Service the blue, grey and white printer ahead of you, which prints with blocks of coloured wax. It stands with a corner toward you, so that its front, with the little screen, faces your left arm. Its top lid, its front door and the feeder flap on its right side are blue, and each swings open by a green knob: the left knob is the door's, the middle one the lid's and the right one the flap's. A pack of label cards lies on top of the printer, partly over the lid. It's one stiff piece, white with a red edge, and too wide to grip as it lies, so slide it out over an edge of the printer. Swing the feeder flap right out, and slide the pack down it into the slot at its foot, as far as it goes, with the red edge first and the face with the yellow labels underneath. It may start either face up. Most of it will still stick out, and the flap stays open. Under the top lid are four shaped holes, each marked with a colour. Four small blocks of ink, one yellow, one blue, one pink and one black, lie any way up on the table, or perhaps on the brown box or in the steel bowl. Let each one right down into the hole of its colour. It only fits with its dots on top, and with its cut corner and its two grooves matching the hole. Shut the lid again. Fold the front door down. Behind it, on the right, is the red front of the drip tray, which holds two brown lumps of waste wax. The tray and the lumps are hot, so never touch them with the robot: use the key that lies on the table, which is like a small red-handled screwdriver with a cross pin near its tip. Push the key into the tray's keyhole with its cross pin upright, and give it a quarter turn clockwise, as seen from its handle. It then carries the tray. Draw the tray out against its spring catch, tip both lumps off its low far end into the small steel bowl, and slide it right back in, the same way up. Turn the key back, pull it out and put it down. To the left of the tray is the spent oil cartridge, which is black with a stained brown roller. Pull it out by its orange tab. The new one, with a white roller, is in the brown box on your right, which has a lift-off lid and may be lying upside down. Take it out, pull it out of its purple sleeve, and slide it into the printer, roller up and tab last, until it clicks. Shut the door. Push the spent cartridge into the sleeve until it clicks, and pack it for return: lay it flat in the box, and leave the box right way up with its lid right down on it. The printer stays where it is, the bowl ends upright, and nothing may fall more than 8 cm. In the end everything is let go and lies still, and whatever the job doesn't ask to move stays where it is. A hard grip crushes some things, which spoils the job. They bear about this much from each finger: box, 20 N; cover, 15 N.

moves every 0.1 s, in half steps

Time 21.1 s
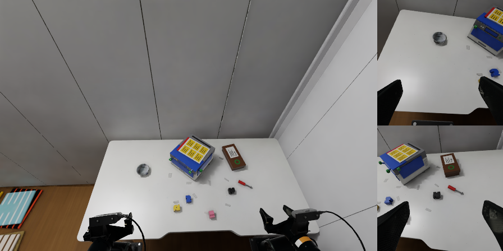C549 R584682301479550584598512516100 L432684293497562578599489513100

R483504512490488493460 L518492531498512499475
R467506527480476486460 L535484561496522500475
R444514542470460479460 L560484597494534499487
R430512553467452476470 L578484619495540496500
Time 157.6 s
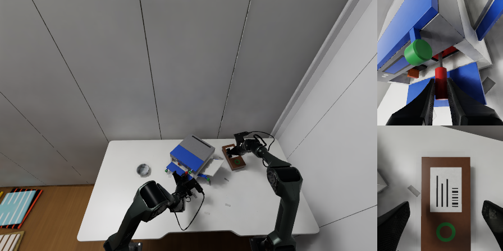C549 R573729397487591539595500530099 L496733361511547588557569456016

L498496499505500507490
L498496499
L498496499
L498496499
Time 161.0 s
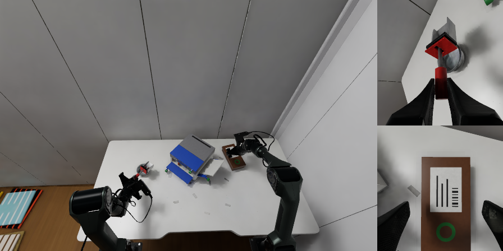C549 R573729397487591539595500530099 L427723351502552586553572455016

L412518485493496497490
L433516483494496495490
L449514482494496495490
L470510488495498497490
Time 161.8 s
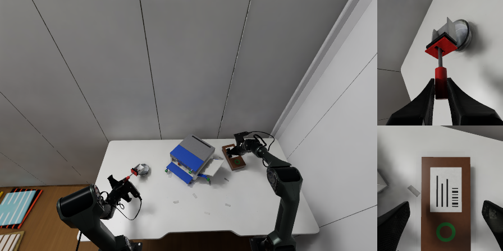C549 R573729397487591539595500530099 L417725349502554584555570454016

L494506499
L494504499
L496504500
L498502499
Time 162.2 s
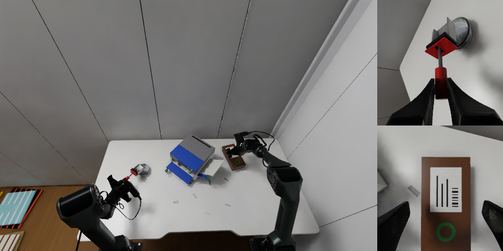C549 R573729397487591539595500530099 L416726349501555584555569454016

hold
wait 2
L500496504491500505490
L500492509481502511490
L503488512474504517490
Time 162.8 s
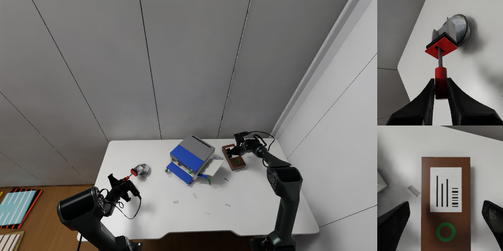C549 R573729397487591539595500530099 L416726349500560580552568449016

L504488515471504519490
L507484517471502519490
L509480518471502519490
L511478519471500519490
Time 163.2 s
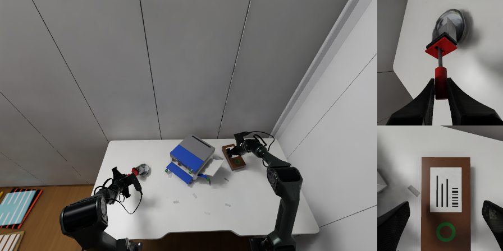C549 R573729397487591539595500530099 L417724352495573569543564436016

L511476519473500520490
L514474518472500522490
L516472519470496521490
L518472518470492521490
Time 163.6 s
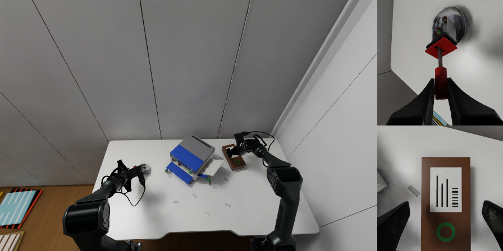C549 R573729397487591539595500530099 L419720356485582556535557426016

L521472517470490521490
L520478514470490521490
L518482513467492522490
L511490505477494516490
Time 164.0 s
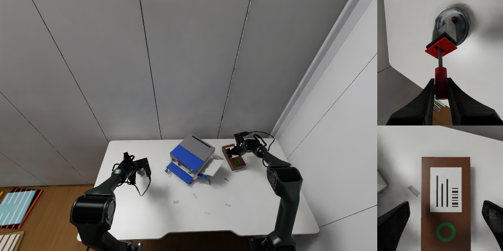C549 R573729397487591539595500530099 L422716360473587542532549419016

L505496498487496509490
L503500493494498504490
L503500495
hold
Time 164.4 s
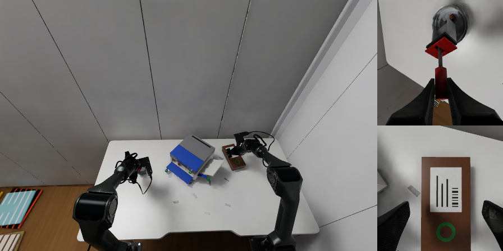C549 R573729397487591539595500530099 L423716360471587539532547418016

hold
hold
hold
hold
